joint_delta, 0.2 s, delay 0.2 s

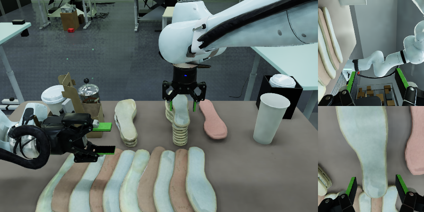R joints 35 25 -6 -92 4 116 35, 576 -70 104, 0 0 -100, -7 -100 0, 76. L joints -39 -15 35 -160 -90 100 63, 334 129 184, 0 -100 0, -4 0 100, 73. Camera -81 16 562, 83 0 -56, -1 -100 0

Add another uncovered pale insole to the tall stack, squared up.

R506311507219557626493499 L500500500500500500500501
